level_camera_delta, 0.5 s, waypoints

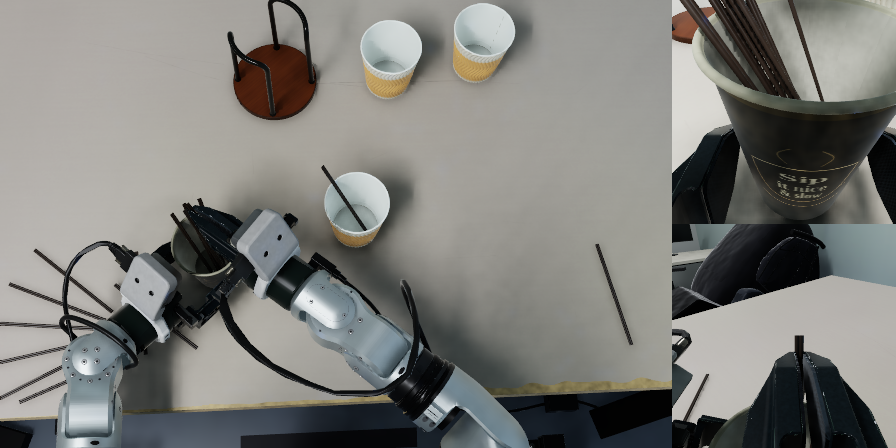R -137 803 283, -80 -1 60, 59 4 80, 3. L -139 898 265, 63 26 73, 76 -1 -65, 61. Camera 939, 0 95 32, 100 0 0

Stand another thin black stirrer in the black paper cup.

R497506493501499501497 L500500500500500500497
